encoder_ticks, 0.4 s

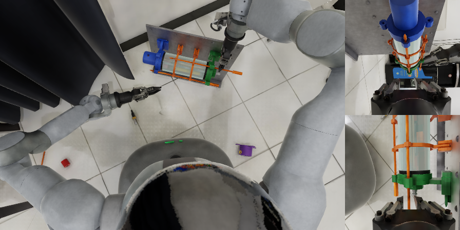R joints 57 74 -130 71 79 -26 -65, 478 -201 379, -31 10 -95, 90 -27 -33, 23. L joints 19 -36 60 -76 -121 29 50, 418 65 319, 22 -97 -8, 1 -8 100, 31. Camera 123 19 1268, 18 -1 -98, -6 -100 0
2691,2887,567,2859,2944,1756,1313,23,2260,1641,2727,1178,666,2378,2613,31

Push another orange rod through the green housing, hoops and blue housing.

2721,2816,519,2899,2902,1804,1320,24,2260,1641,2727,1178,666,2378,2613,30
